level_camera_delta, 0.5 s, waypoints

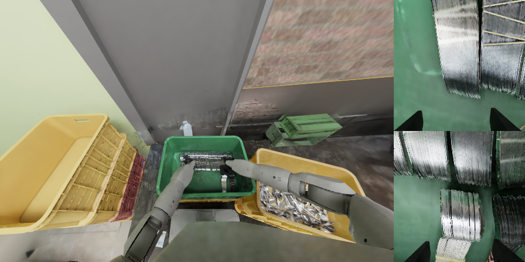R 234 945 275, 0 100 1, 99 0 11, 51. L -90 961 303, -17 97 14, 96 14 24, 55. Base. Camera 1285, 0 80 60, 100 0 0

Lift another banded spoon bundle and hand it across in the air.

R500501499500500500501 L500531486499500500501 B500500500
